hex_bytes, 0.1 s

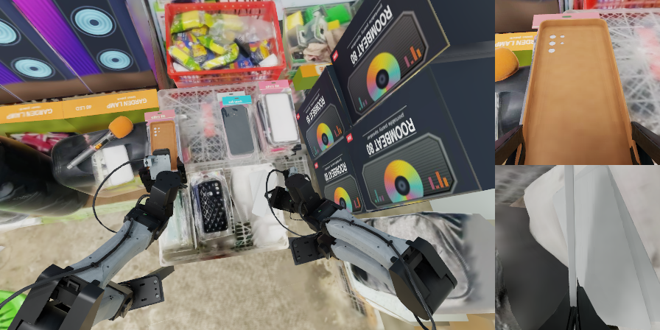R 170 871 142, -51 80 31, 81 57 -13, 2. L -161 794 223, -12 53 84, 99 0 15, 77. Camera 879, 11 96 27, 99 -11 0

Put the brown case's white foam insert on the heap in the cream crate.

7FD8038077F88047F9DC47FF8018058008008004CA
